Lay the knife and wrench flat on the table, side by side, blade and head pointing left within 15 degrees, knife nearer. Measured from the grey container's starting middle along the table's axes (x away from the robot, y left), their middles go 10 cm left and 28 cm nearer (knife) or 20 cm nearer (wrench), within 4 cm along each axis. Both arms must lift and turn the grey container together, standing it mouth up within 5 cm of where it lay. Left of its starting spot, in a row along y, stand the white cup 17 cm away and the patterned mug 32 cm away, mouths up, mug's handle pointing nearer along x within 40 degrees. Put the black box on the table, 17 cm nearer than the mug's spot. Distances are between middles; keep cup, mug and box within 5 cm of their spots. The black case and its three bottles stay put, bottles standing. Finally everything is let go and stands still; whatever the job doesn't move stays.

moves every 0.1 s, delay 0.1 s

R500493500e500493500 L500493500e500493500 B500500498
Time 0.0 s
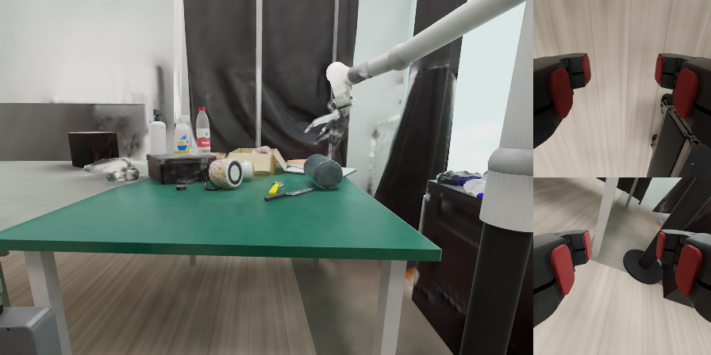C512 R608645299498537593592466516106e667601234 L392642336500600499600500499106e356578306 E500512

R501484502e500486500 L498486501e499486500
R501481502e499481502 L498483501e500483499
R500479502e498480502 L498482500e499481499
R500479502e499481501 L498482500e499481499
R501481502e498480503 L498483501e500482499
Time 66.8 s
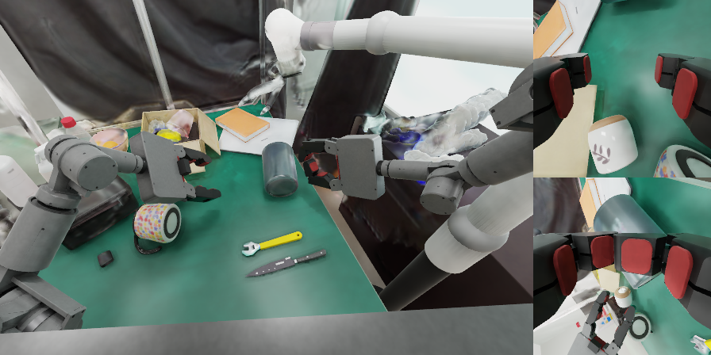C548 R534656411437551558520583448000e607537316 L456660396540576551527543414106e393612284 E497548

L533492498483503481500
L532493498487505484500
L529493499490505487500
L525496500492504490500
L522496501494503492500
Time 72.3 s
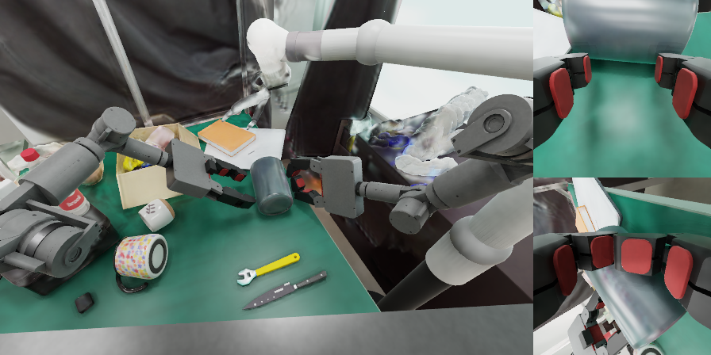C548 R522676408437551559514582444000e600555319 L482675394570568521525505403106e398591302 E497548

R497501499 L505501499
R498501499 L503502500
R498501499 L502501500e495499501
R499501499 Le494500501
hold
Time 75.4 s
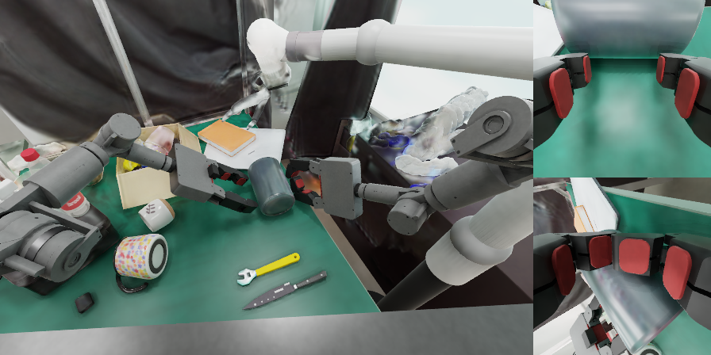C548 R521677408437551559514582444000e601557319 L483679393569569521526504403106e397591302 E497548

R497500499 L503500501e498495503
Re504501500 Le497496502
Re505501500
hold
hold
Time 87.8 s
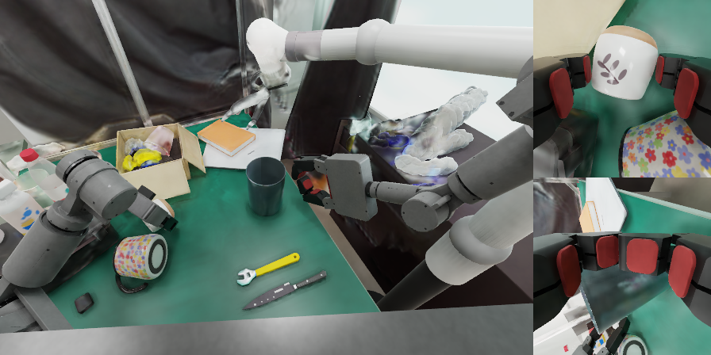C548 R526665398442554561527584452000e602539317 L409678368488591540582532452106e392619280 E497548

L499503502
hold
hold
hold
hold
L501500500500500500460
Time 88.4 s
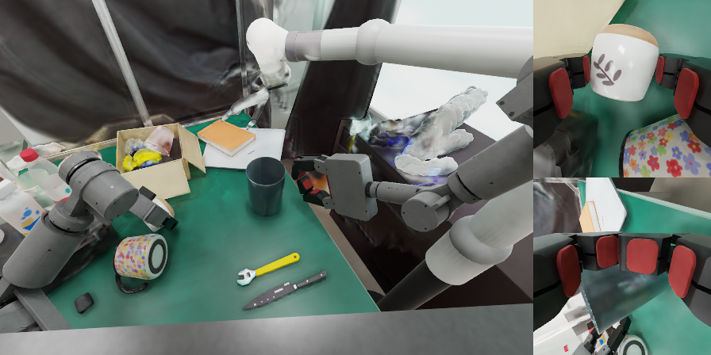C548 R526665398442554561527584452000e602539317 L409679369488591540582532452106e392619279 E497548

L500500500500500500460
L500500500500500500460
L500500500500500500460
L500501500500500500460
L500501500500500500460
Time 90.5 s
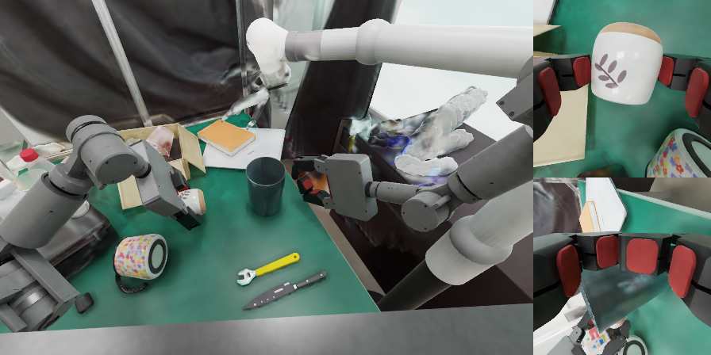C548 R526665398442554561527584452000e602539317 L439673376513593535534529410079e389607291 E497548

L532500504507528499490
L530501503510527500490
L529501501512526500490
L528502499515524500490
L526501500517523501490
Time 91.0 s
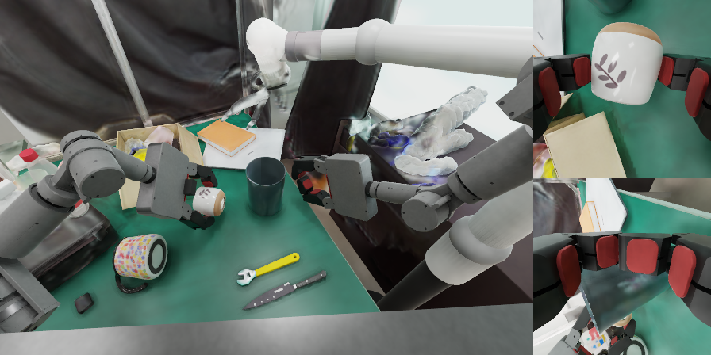C548 R526665398442554561527584452000e602539317 L456672378532586540488546412079e381609287 E497548

L523502498519521504490e475515474
L521503497521519505490e477517469
L517501497522516506490
L513502496522513507490
L511501496522511508490
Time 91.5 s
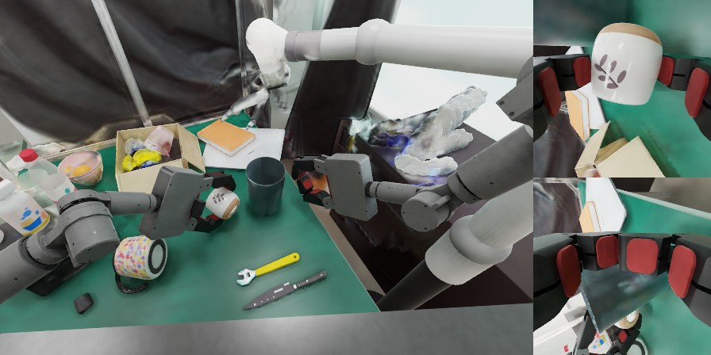C548 R526665398442554561527584452000e602539317 L466672377541571557457570444079e371619272 E497548

L509501495520509509490
L506501495518506510490e511524459
L504500495517505510490e517524457
L503500495516504510490
L502501495516503511490
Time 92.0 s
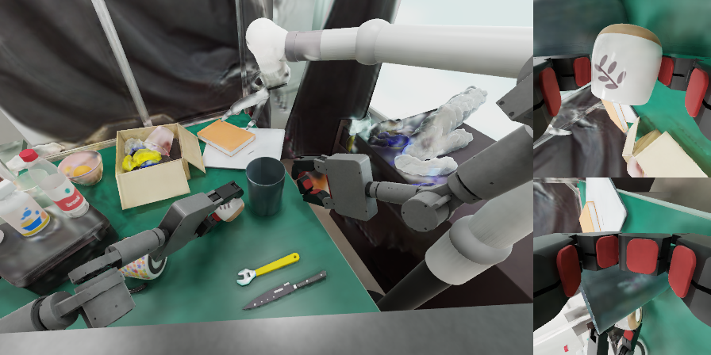C548 R526665398442554561527584452000e602539317 L469672375539556573438575476079e374629252 E497548

L501500495515502512490
L501500495515502513490
L500500495514501513490e524511460
L499500494513501512490e526509458
L498501494512500513490
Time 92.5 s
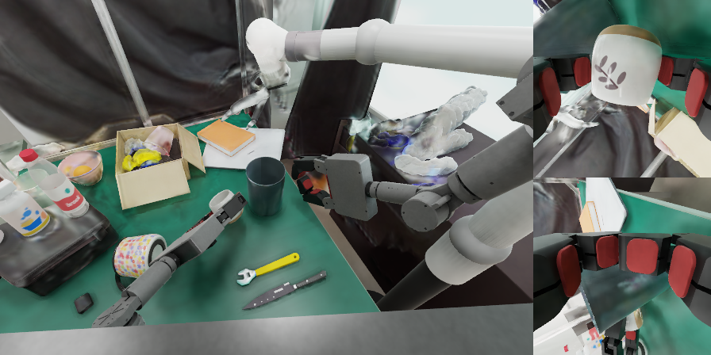C548 R526665398442554561527584452000e602539317 L469673373530542585422562497079e382635235 E497548

L497501495512500514490
L497501494512499514490
L496502494512499515490e517501481
L495502494512498516490e517501486
L494504493511498516490
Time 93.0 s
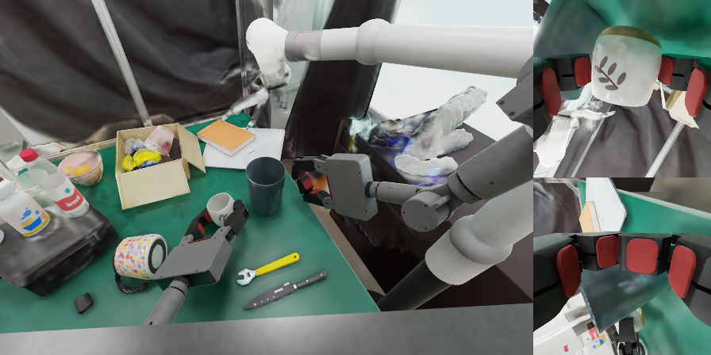C548 R526665398442554561527584452000e602539317 L467674370520529594408539507079e391636223 E497548

L493505494509498513490
L492508494507498511490
L495509496504499506490
L497510498
L498505500e504500496
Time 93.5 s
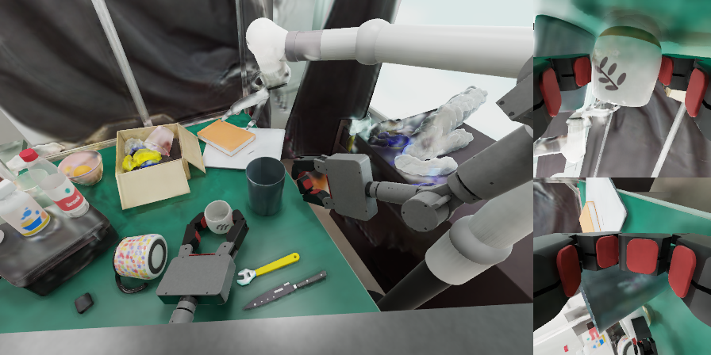C548 R526665398442554561527584452000e602539317 L464679366512521597403521508079e394637223 E497548

Le505500494
hold
hold
hold
hold
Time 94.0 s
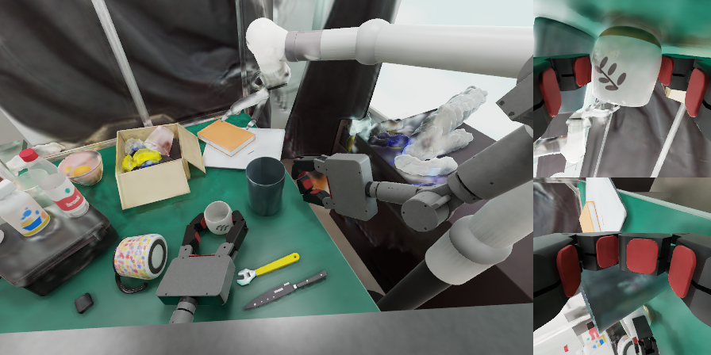C548 R526665398442554561527584452000e602539317 L464680366512521597403521508079e395636222 E497548

hold
L501501500500500500534
L500501500500500500534
L500500500500500500534
hold
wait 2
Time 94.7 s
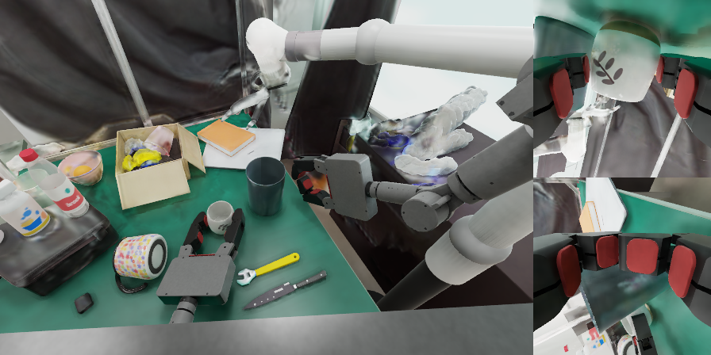C548 R526665398442554561527584452000e602539317 L464679366512521597403521508106e395636222 E497548

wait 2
L500499499
L500498499
L499494493
L498490486
L498483484
L497477486500501499500
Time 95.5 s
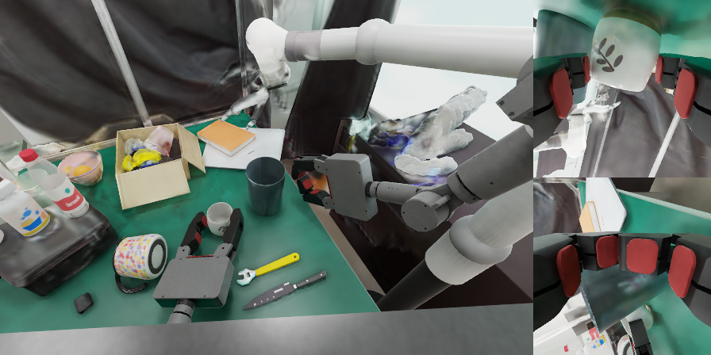C548 R526665398442554561527584452000e602539317 L463675363512520597403521508106e394636219 E497548

L493467513501503496500
L488459539501505493500e481500512
L484458548500505493500e479500522
L485464544499506493500
L485470541498505493500
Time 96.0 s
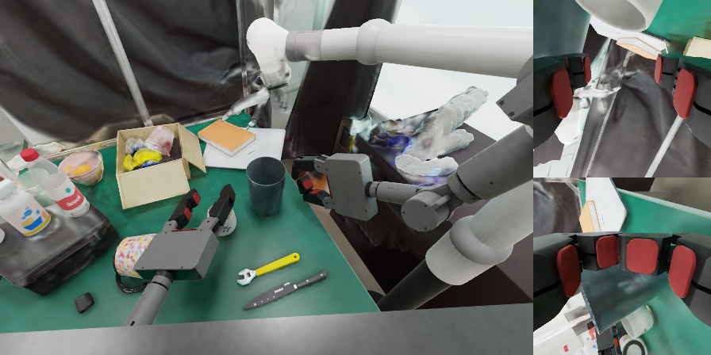C548 R526665398442554561527584452000e602539317 L457656376521518596406530514106e385635221 E497548

L485471539498504494500
L485474535498504494500
L486476532497504494500
L484477531496503494500e460478547
L482476531495502494500
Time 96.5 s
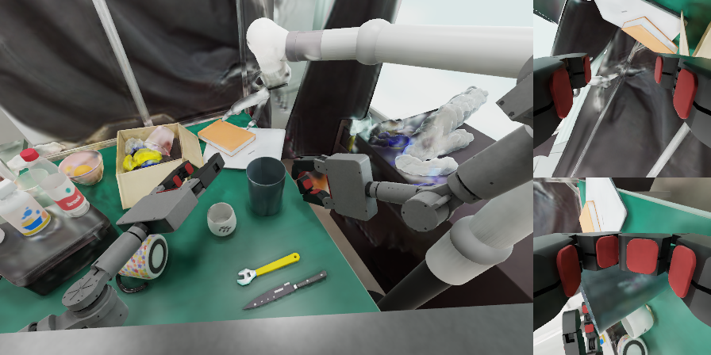C548 R526665398442554561527584452000e602539317 L450642395530520593411541520106e370630240 E497548

L479476530494502495500
L478477529494502495500
L477478525492501494500
L477479521490500494500e464448537
L476482516489499495500e468445532
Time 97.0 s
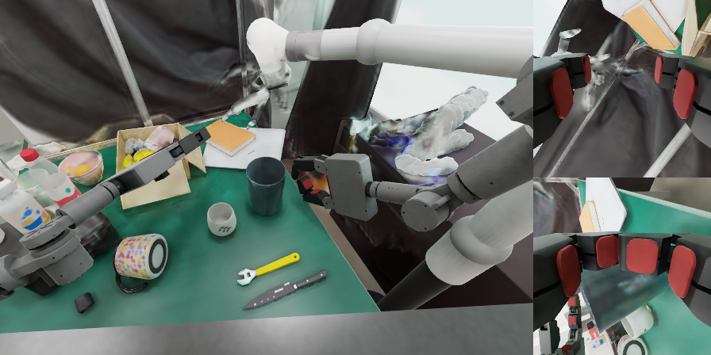C548 R526665398442554561527584452000e602539317 L439631409535528589416552517106e351611262 E497548

L474485512488498495500
L475489505487497495500
L476490500486496495500
L476494493483494496500
L474497488482492496500
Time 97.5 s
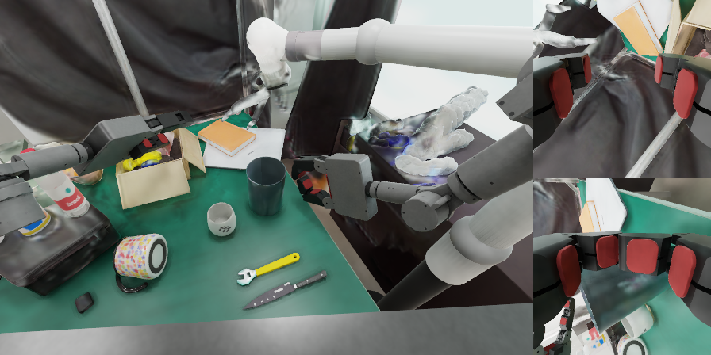C548 R526665398442554561527584452000e602539317 L427625412534546582421562498106e339584274 E497548

L474501477480490495500e500475511
L473506469477488495500e505482512
L477513457475486495500
L476516450475484495500
L477519445475483495500
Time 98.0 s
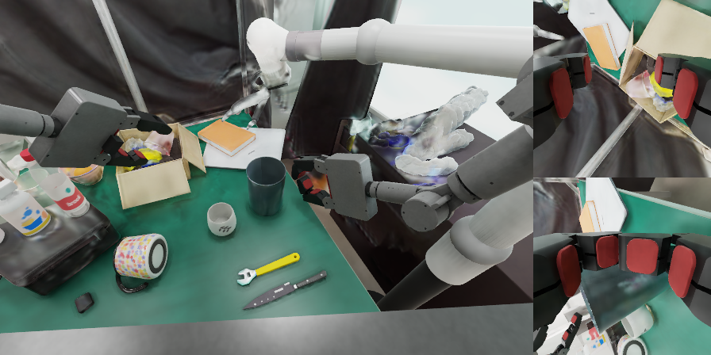C548 R526665398442554561527584452000e602539317 L412628396523573564432559457106e339569281 E497548

L478522443476483496500e511497512
L482523442477483496500e511506511
L485526441478484496500
L486526441480484497500
L487526442481483497500
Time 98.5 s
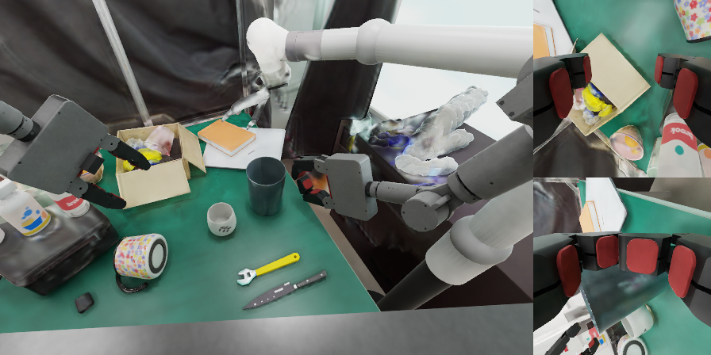C548 R526665398442554561527584452000e602539317 L402640366514593534456536418106e342566285 E497548

L488528441482483497500e497511495
L489529442483484497500e495514491
L492530446485486497500
L492529451486487497500
L496521469491491498500
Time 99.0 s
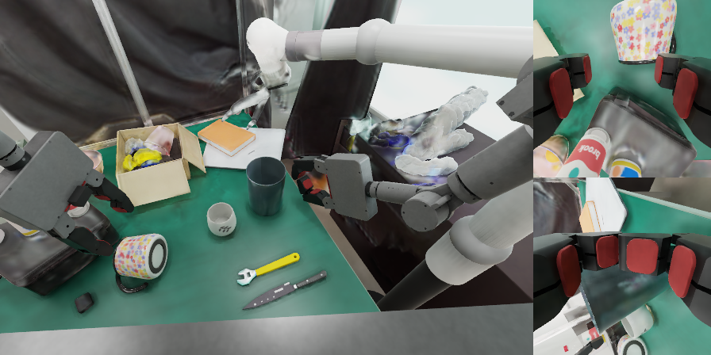C548 R526665398442554561527584452000e602539317 L397654338513599508483510402106e340569282 E497548

L499513486495495499500
L500507495
L500502498
hold
hold
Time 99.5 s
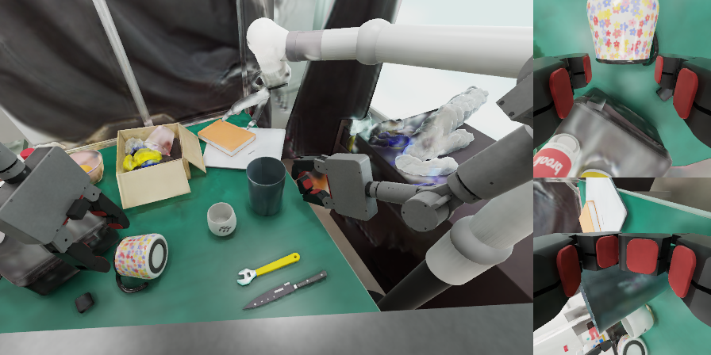C548 R526665398442554561527584452000e602539317 L396659331514599502490503401106e338571280 E497548

L501504500
L501507500
L501511501
L502515501
L503517501
L502518501
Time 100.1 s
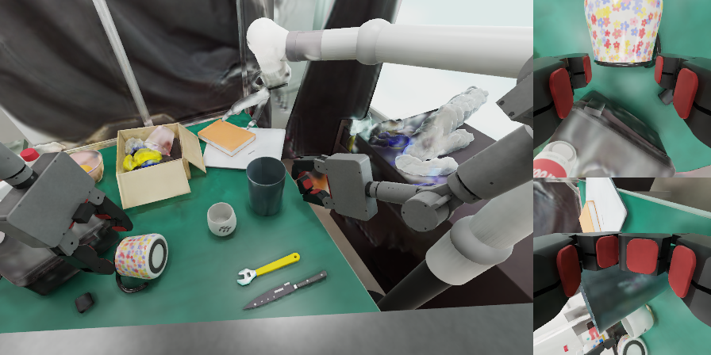C548 R526665398442554561527584452000e602539317 L397664332514599502491503400106e338573279 E497548

L502518501
L502518500
L503518500
L502517500
L502515499
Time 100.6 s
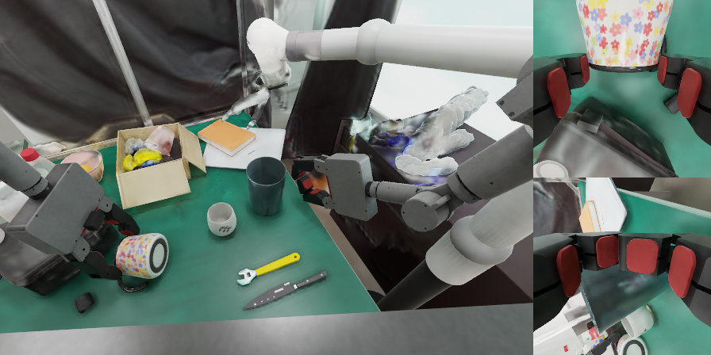C548 R526665398442554561527584452000e602539317 L398673333514599502491504400106e339578278 E497548

L502512499
L501509499
L500500500500500500500
L500500500
L500498498
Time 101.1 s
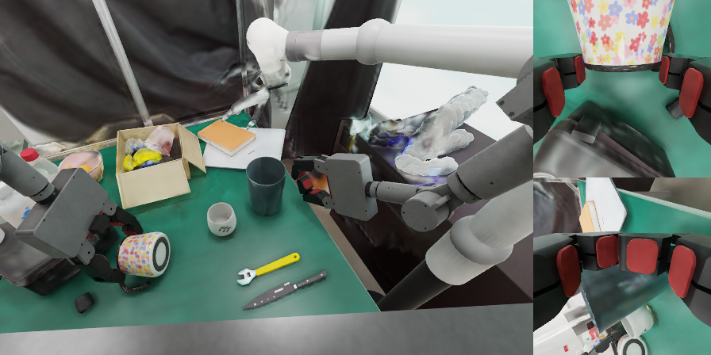C548 R526665398442554561527584452000e602539317 L399675333515599503491504400106e339579278 E497548

L499498500
L499495500
L499493499
L498487499
L496481499499501500500
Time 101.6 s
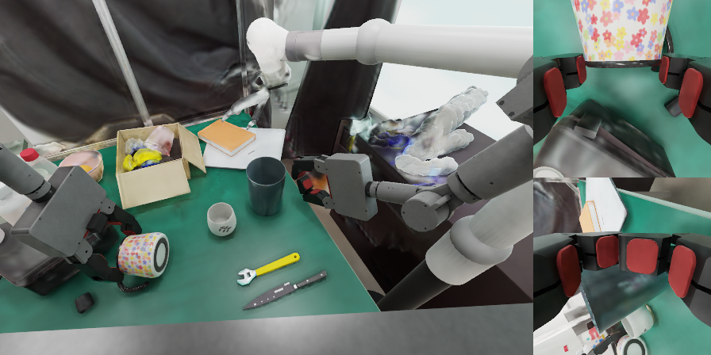C548 R526665398442554561527584452000e602539317 L398673332515599502491504400106e339578278 E497548

L496477499
L496476499
L497478499
L496481498
L498487499
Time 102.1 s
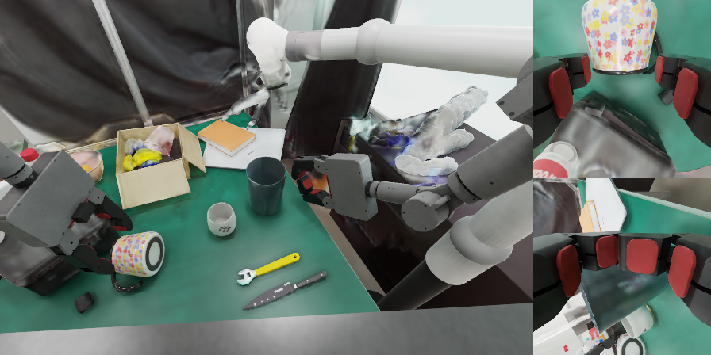C548 R526665398442554561527584452000e602539317 L396662332515599502490503401106e338573279 E497548

L499492499
L499497500
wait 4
L500503500
L500506500499500501500
L498511502
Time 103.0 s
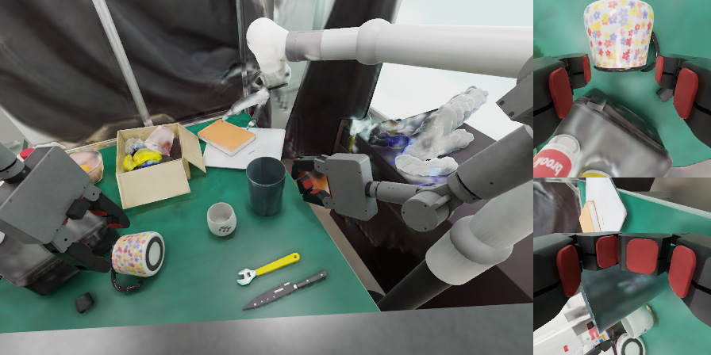C548 R526665398442554561527584452000e602539317 L396659332514599501490503401106e338571280 E497548

L496515505
L495518505499499500500
L495518504
L499518502499499500500
L502518500498500501500
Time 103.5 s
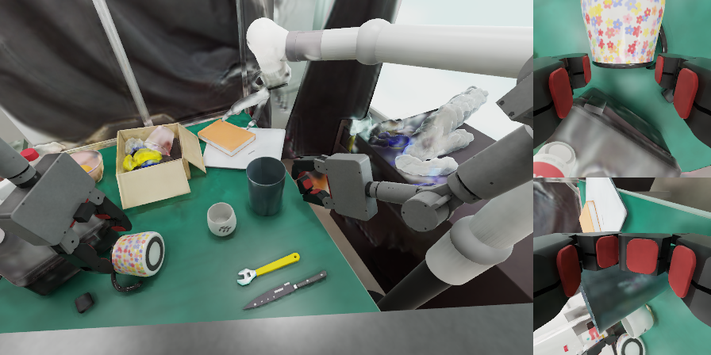C548 R526665398442554561527584452000e602539317 L394667333514599500492501400106e339574280 E497548

L503518499
L503518500
L502516499
L500500500500500500500
L500500500
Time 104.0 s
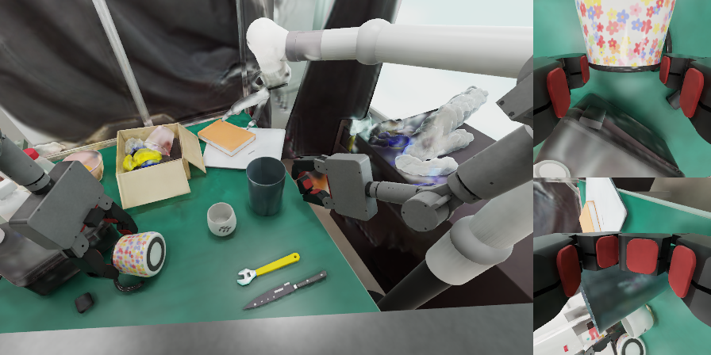C548 R526665398442554561527584452000e602539317 L395674334513599499491500400106e341577281 E497548

L497495500
L499495500
L500495500
L500494499
L501488498
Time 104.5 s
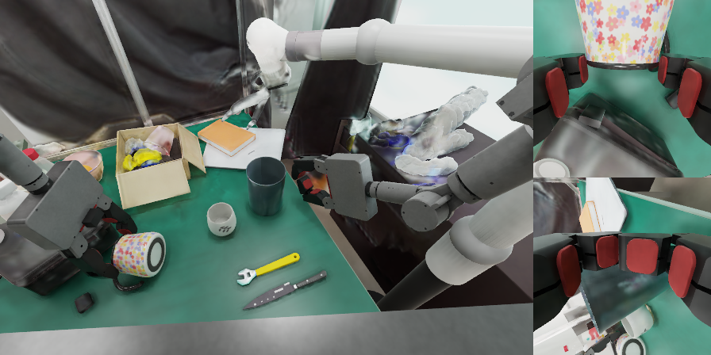C548 R526665398442554561527584452000e602539317 L395672333513599499491500400106e340577280 E497548

L501483497
L501480498501501500500
L501480497
L501481497501500499500
L501483498
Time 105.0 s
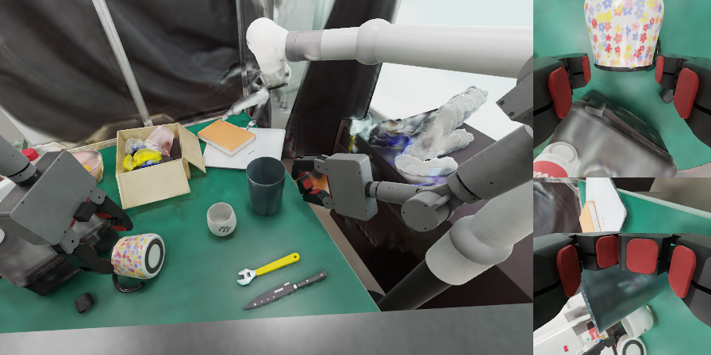C548 R526665398442554561527584452000e602539317 L396663332514599500490501400106e340573281 E497548

L501489498501500500500
L501493499
L500497500
hold
hold
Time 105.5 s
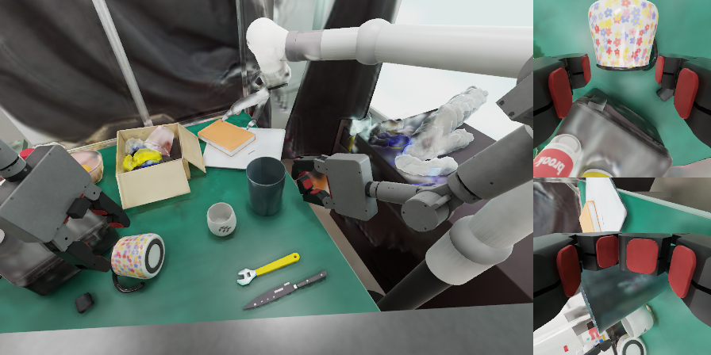C548 R526665398442554561527584452000e602539317 L396658332514599501490503401106e339571280 E497548

hold
L500503499
L500506500
L498511502499501500500
L496516502
L496518501498500500500
L497518501
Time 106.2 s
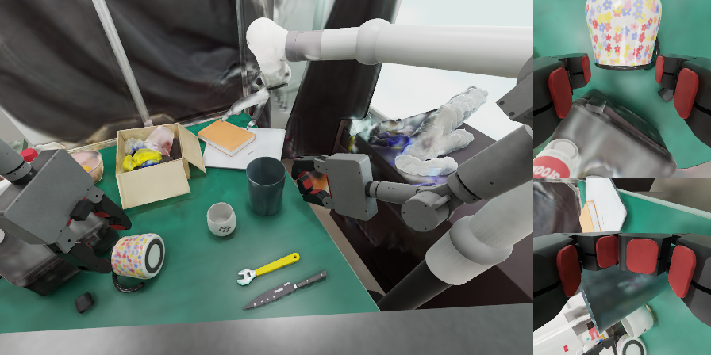C548 R526665398442554561527584452000e602539317 L395663332514599500490501401106e339573280 E497548

L500518501499501500500
L502519500498501500500
L503518499
L503517500
L502516499
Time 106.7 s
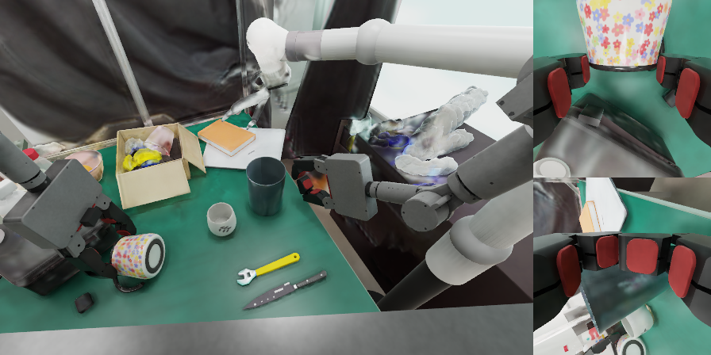C548 R526665398442554561527584452000e602539317 L395672333514599497489499401106e341577281 E497548

L502513499
L501509499
L501505500
L501503499
hold
